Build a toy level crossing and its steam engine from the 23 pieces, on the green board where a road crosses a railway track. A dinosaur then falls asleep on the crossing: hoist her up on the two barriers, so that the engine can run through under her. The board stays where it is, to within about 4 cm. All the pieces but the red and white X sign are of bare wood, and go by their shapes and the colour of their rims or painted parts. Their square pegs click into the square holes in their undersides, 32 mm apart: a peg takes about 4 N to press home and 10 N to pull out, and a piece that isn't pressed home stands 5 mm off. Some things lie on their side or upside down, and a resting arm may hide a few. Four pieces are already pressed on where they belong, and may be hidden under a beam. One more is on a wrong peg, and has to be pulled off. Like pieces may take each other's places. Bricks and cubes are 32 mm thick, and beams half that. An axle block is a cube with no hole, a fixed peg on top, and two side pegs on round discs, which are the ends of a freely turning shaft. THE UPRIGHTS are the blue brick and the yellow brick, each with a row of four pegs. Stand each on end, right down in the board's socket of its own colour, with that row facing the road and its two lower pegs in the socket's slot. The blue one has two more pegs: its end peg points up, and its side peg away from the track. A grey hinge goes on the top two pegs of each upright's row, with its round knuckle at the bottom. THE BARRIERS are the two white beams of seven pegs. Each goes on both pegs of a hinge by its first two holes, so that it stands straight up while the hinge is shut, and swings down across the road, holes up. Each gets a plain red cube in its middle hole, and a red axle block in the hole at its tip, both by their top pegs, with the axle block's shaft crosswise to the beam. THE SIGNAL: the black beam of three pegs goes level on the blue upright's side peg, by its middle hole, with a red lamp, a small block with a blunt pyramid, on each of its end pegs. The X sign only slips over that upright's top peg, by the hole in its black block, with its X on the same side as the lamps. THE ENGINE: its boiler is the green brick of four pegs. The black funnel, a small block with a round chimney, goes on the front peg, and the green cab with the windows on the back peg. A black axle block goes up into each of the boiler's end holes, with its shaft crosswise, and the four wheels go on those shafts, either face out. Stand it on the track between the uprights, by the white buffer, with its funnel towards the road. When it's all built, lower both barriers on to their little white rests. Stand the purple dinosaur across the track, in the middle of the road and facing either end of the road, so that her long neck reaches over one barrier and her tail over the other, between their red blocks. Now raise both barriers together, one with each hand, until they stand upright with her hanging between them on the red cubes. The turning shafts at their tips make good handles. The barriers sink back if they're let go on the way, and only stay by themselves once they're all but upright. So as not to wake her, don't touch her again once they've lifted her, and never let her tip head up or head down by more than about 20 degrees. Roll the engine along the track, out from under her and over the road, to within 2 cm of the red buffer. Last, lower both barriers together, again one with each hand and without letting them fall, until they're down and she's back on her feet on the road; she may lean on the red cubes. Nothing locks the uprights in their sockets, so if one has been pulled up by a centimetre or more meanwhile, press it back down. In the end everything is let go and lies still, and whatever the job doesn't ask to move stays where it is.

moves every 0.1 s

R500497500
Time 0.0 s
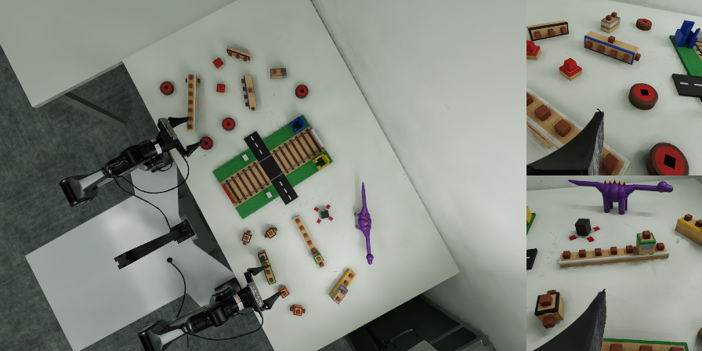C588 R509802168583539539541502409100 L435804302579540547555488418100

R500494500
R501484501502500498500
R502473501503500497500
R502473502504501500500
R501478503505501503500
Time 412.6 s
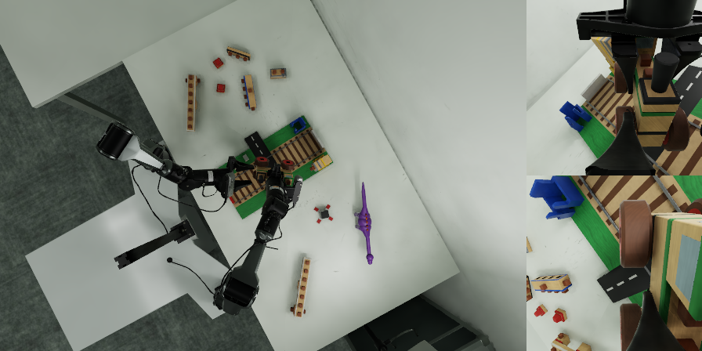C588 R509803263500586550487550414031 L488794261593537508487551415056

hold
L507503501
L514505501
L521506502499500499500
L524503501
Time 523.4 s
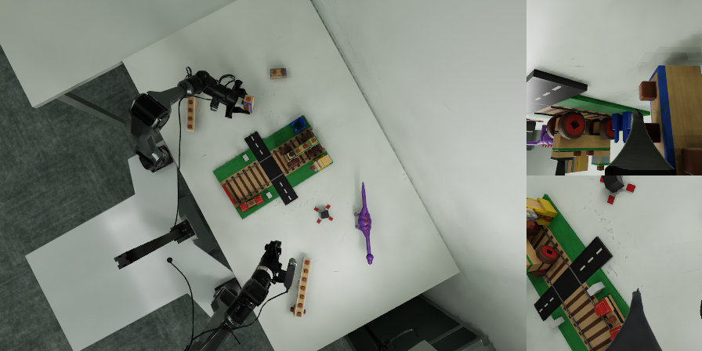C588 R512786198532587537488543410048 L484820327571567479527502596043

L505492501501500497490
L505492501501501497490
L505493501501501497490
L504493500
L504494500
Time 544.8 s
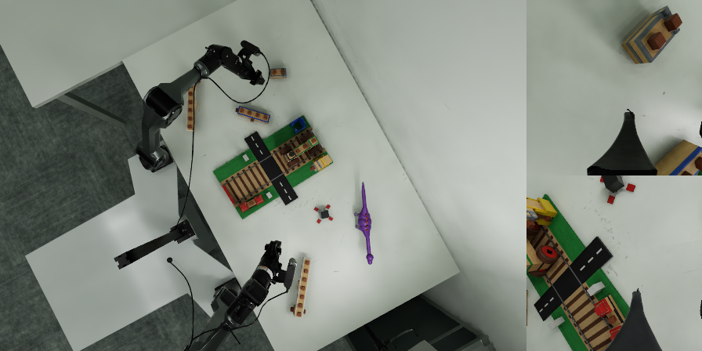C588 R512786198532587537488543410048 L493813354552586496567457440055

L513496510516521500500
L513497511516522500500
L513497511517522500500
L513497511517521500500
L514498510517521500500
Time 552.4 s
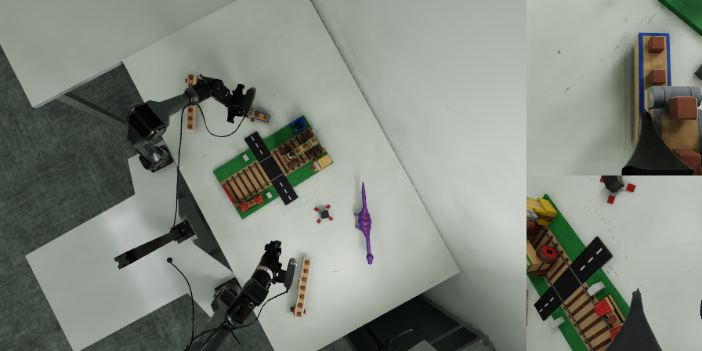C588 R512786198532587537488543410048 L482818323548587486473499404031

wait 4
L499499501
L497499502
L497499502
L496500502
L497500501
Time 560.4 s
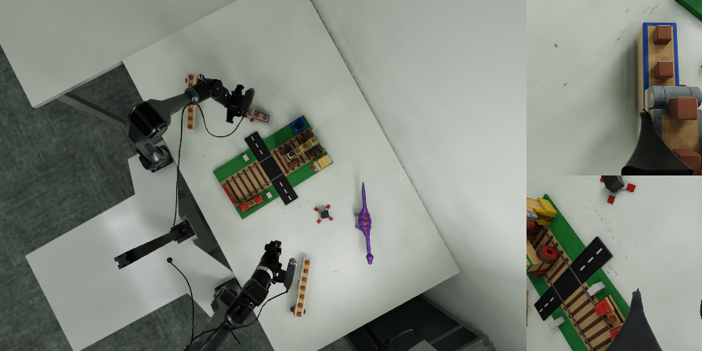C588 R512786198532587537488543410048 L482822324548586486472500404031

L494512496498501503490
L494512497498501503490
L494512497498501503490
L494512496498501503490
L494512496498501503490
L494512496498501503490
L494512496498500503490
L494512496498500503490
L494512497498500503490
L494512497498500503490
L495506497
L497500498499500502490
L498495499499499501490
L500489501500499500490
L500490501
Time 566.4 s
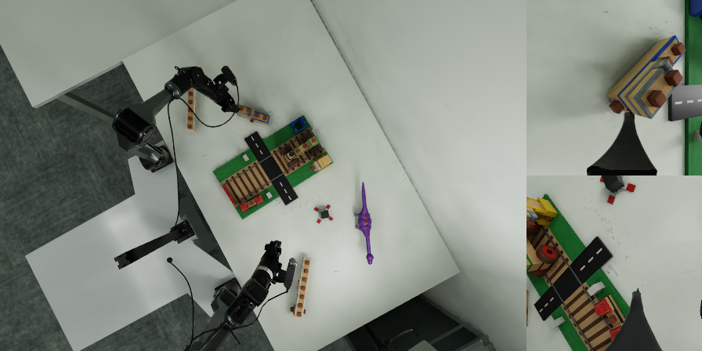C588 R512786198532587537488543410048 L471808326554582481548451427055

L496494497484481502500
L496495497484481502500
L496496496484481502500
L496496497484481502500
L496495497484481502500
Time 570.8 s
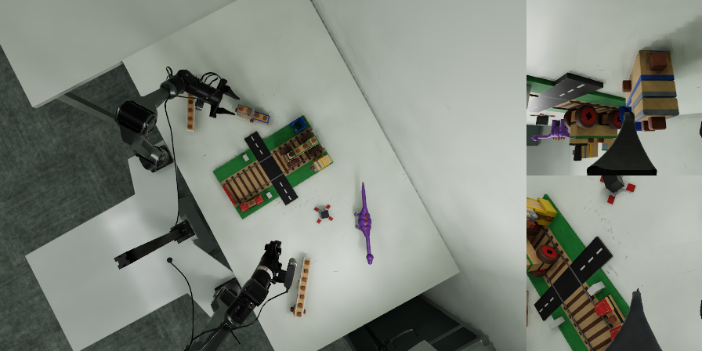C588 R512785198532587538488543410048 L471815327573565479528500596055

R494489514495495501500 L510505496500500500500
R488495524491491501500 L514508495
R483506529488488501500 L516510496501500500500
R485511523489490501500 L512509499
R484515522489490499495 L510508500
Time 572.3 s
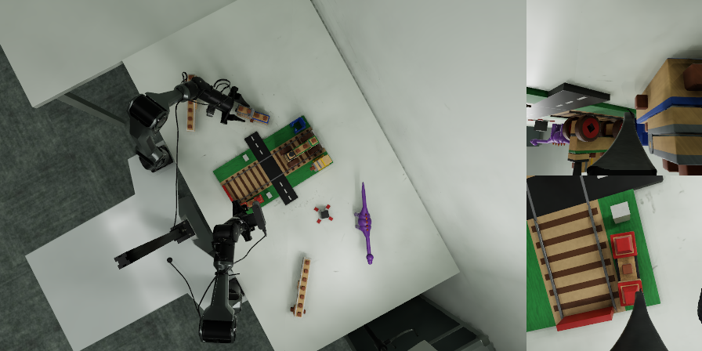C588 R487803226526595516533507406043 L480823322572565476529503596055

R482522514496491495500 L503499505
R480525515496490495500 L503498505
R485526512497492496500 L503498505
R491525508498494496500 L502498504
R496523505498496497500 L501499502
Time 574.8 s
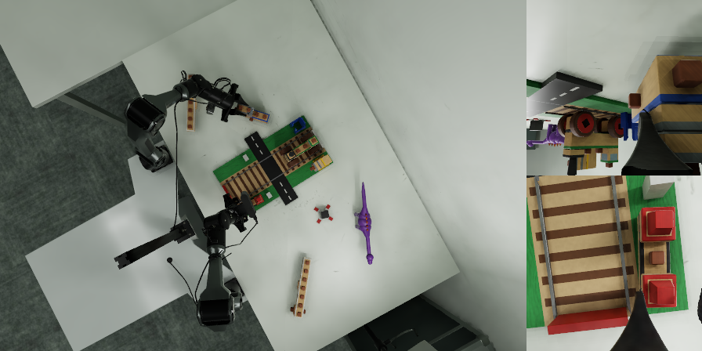C588 R481815231530594515544500410043 L481819324571567478528501596031

L501491496499502498490
L501492497
L501495498
L500498499
hold
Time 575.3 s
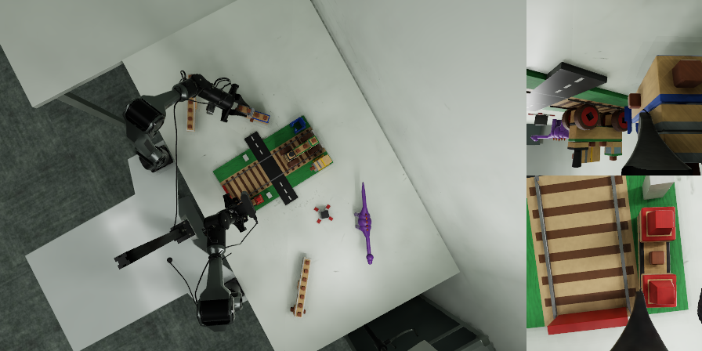C588 R481815231530594515544500410043 L481817323572565477529502596031

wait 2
R502508502
R505515503
R507520504500499500500
R508522504
R509519504
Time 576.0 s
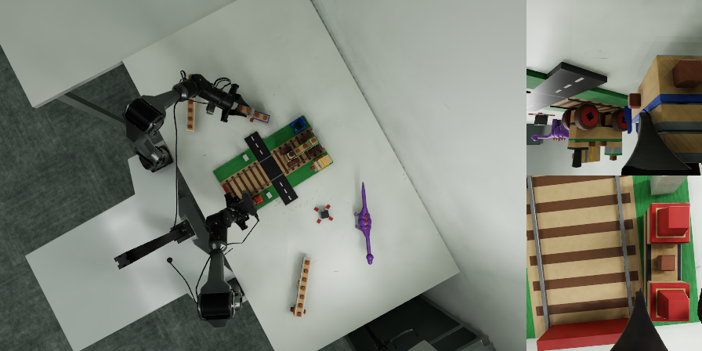C588 R482822232530594515546500411043 L481817322572565477529502596031

R508517504
R507514504
R507513503
R506511502
R506509501
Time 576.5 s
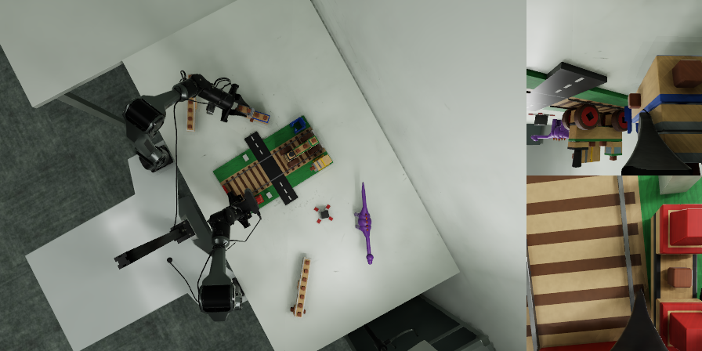C588 R483827233530594516546500411043 L481817322572565477529502596031

R505506501
R504503500
R503501500
R503500500
R503500500499500500460
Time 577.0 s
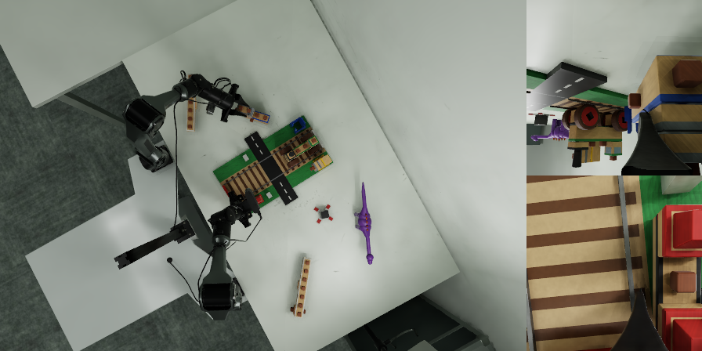C588 R484828234530594516546500411037 L481817322572565477529502596031

R503500499499500500460
R502500500500500500470
R501500500500500500470
R501500500500500500470
R501489499
R500478499
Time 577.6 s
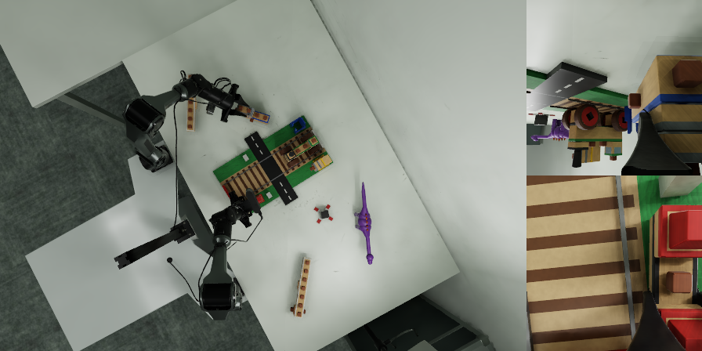C588 R485828233530594515547500412031 L481817322572565477529502596031

R496467503501497501490
R492461506502495502490
R487465508504491504490
R482471509505487506490
R477475511507483507490
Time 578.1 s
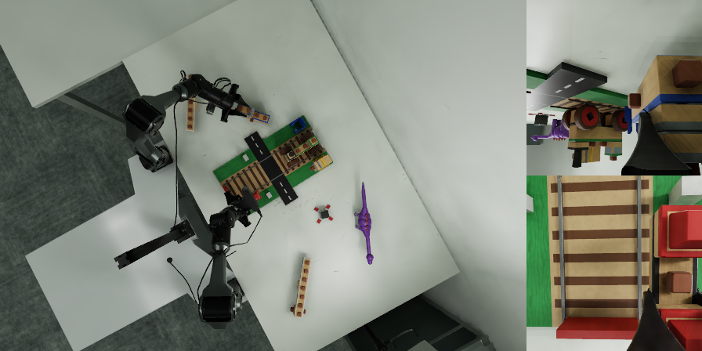C588 R481816236524595521556504417031 L481817322572565477529502596031

R475477513509481507490
R474478515512480507490
R473479516514479506490
R475480515515480505490
R476480516516480504490
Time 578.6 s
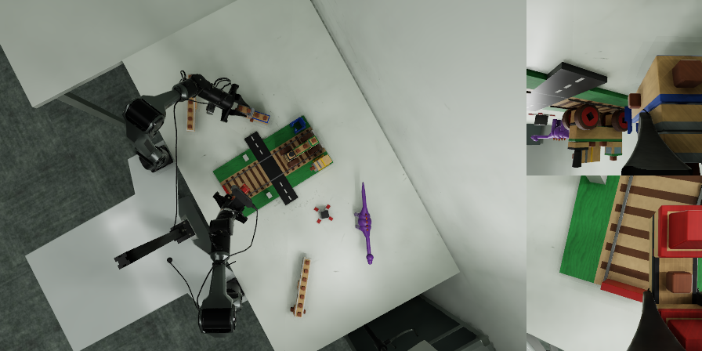C588 R472810241508592538575520437031 L481817322572565477529502596031

R478478516517481502490
R480477516519482501490
R483475516520484499490 L501490494498500500490
R486474516521485498490 L501481488495499500490
R491475515521487496490 L501476476489498501490
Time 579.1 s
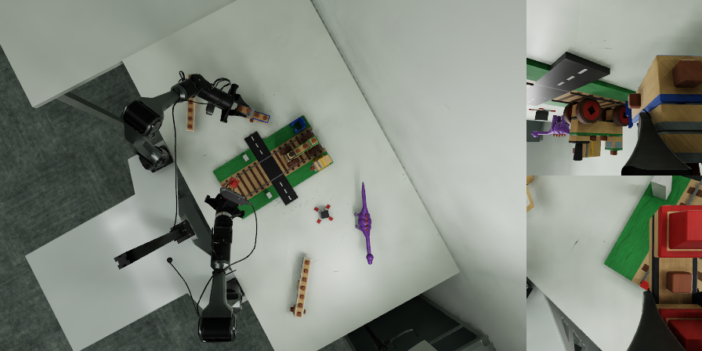C588 R465804246496582558587531462031 L481813321573564476529504596031

R495475514520490495490 L502476466485498501490
R499478511517493495490 L501481466485498502490
R503478510517495493490 L499484463484498502490
R505477509518496491490 L498486461483497503490
R506478508516497492490 L498489465484497503490
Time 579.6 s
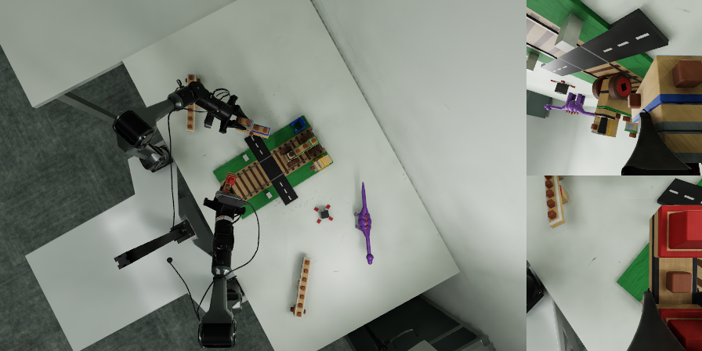C588 R466799249496569572593529477031 L481806306572560465526523594031

R507477507517497491490 L498489464483497504490
R508477505517497489490 L497489462482497504490
R507479504516498490490 L497489465484497503490
R508479503516498489490 L496490463483497504490
R510478502516498488490 L495490462483497504490
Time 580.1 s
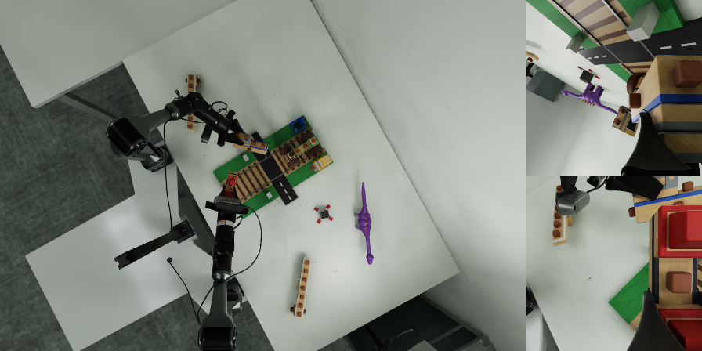C588 R469794250502556583597520484031 L479802291570556455522543587031

R509479502515499488490 L495491464484497504490
R512482500514500488490 L493491462484497505490
R515484498514502486490 L492491461484497505490
R515486497513503488490 L492492463485497506490
R518491495510505489490 L492493465487497505490
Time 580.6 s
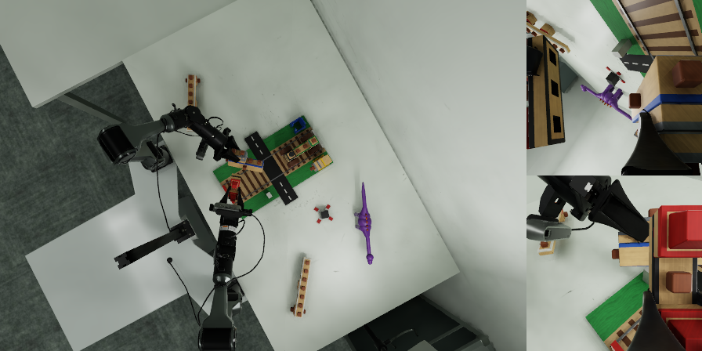C588 R474792249510543590599505486031 L475799275567550446517561578031

R518495494508506491490 L493494470490497504490
R514497496506505493490 L496496480494497502490
R510499502505504497490 L500499492497497502490
R507502508504503499490 L503500500499497501490
R505503511503502500490 L503501503499497501490
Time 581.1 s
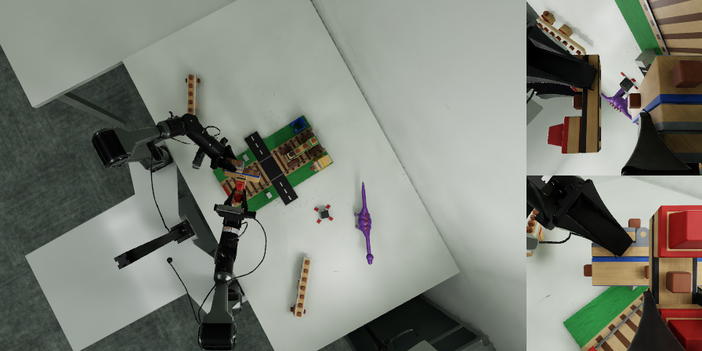C588 R478794248518539590598499481031 L473797268566548442516566573031

R503502512503501500490 L503501504499497501490
R502499512504500500490 L503501504499497501490
R501496512505500500490 L503501503
R501495511505500500490 L503501503
R501494511504500500490 L502501502
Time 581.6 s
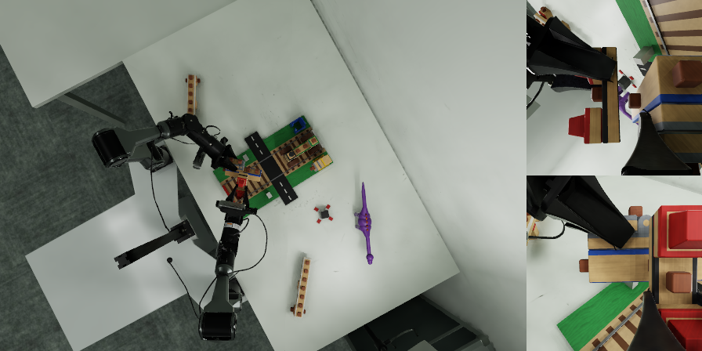C588 R479798251518540590598499481031 L474797268567548444514566573031

R501495511504500500490
R501494511504500500490
R500493508504500500490
R500491506504500500490
R500490505505500500490
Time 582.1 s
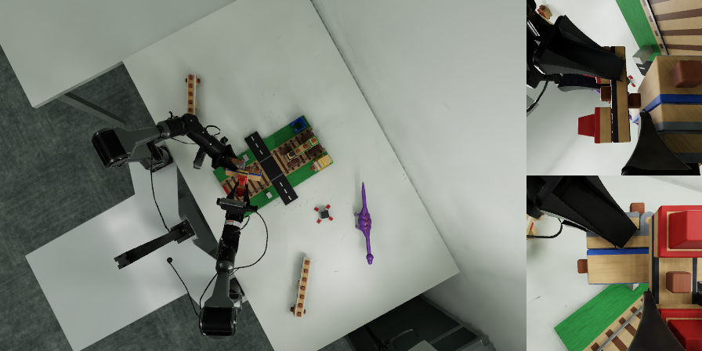C588 R480800253518540590598499481031 L474797268567548444513567573031

R499490505505500500490
R499490505504500500490
R499490504504500500490
R499492503503500500490
R499494502
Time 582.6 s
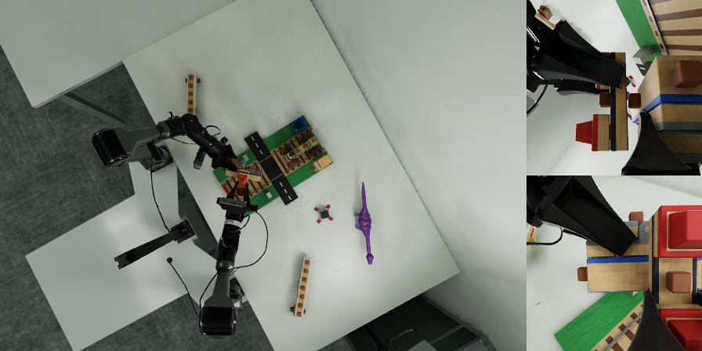C588 R480798254518537591598499481031 L474797268567548444514567573031

R499496501
R499497501
R499498500
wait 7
R499501499500499500490
R498502498500498500490
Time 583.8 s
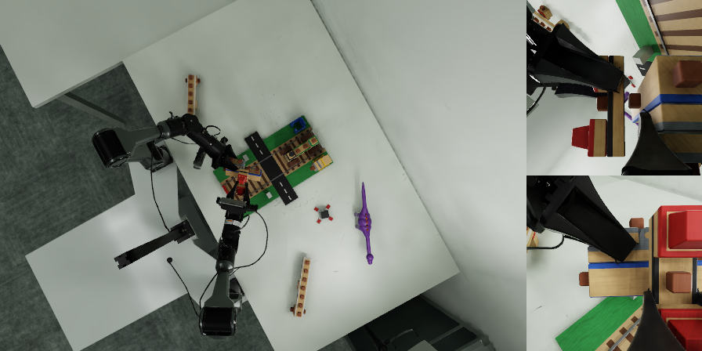C588 R480797254518536591598499481031 L474797268567548444513567573031

R498503499
R498505501500497500490
R499505501
R500506500
R501507499
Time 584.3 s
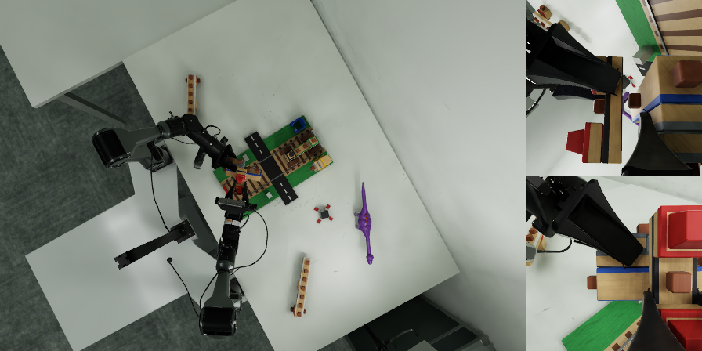C588 R478796255515534593599500484031 L474797268567548444513567573031

R501507499
R502508499
R502508499
R501506499
R500504499
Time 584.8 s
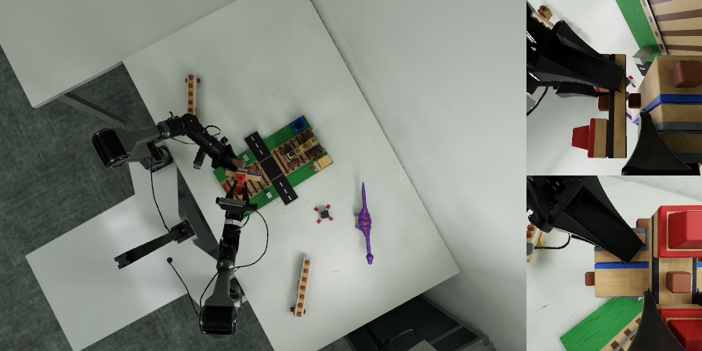C588 R479797255515535592599500484031 L474797268567548444513567573031

R500502499
hold
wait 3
R501502499
R502503499
R502502499
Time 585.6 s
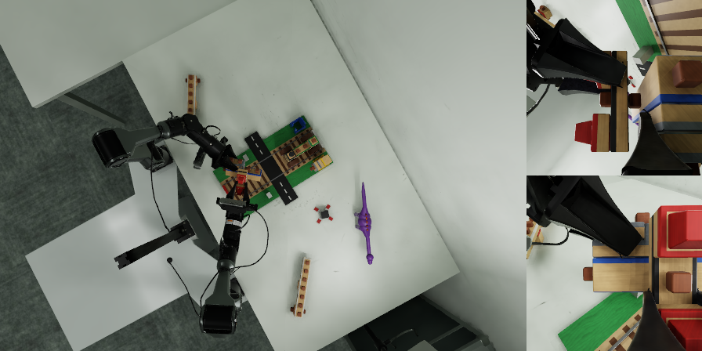C588 R479799254515536592599499484031 L474797268567548444513567573031

hold
hold
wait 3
R500500500
R500501501
R500501501
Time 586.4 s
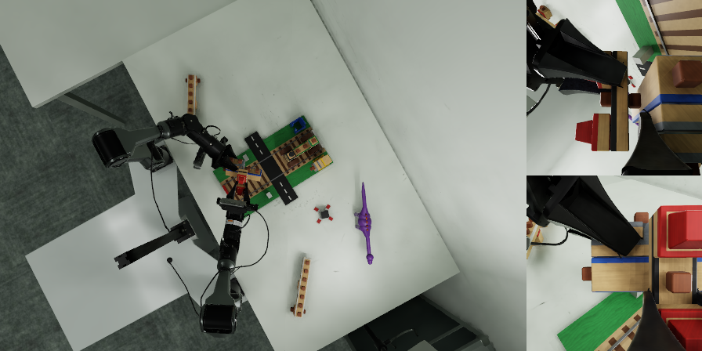C588 R479799254515536592599500484031 L474797268567548444513567573031

R500500502
R500499502
R500499502
R501499503
R500499503
R500499503
R500499503
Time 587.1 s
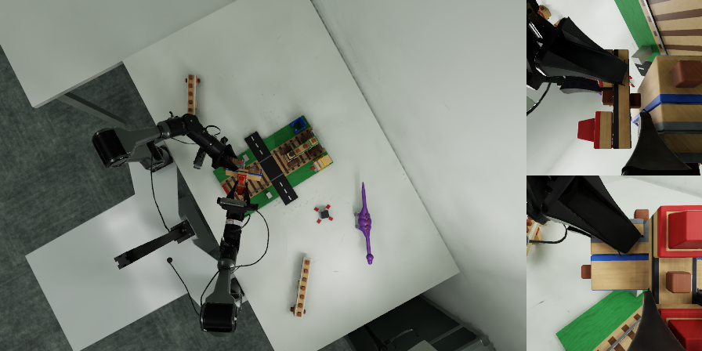C588 R479800254515536592599499484031 L474797269567548444513566574031

R500499503
R500499503
R500499503
R500499503
R500500503
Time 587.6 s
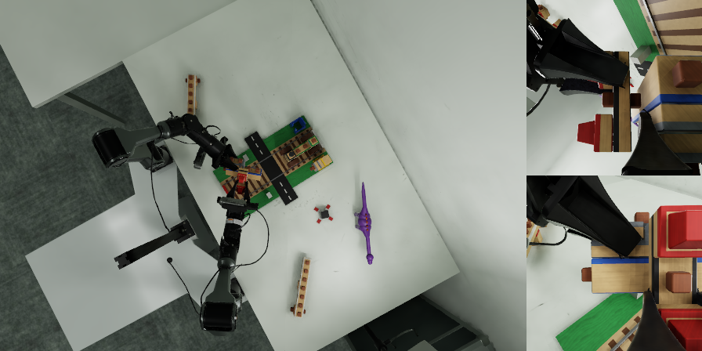C588 R479799255515536592599500484031 L474798269568549445513566574031

R500501502
R500502502
R501502502
R501502502
R501501502
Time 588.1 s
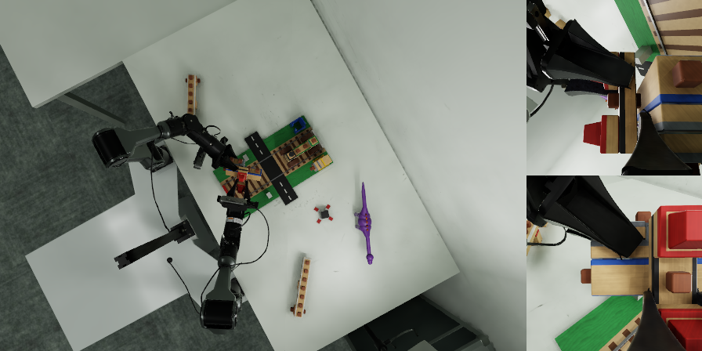C588 R479800256515536592599500484031 L474797269568548444513566574031

hold
hold
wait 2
R501503501 L499498497499502499490
R501506502 L499496494498502499490
R500506502 L498495493498503499490
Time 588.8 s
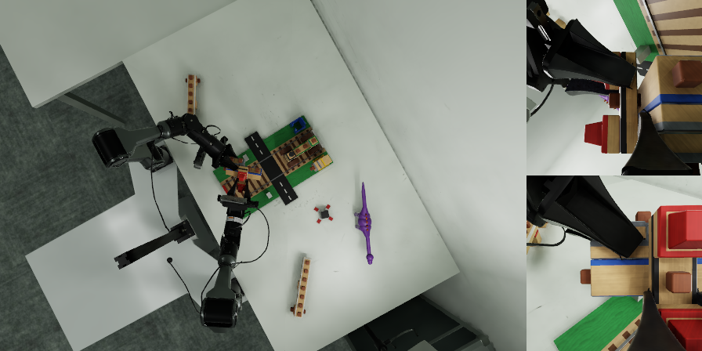C588 R480800257515535592599500484031 L474798269568549445512566574031

R500508502499500501490 L498494491498503498490
R500510502 L498492489497504498490
R500509502 L498492489497504498490
R500507500 L498492489497504498490
R500506500 L497492488496504498490
